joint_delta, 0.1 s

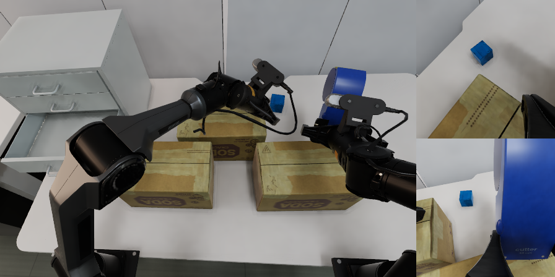R joints 36 72 -33 -73 42 105, 306 -239 245, 78 -18 -60, -25 -97 -3, 58. L joints -48 124 -98 -9 30 17, 409 -95 203, 43 -49 -75, -79 -61 -5, 0. Camera -11 9 705, 53 8 -84, 3 -100 -8

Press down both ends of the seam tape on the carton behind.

R498503497503499495459 L497529470575545347500
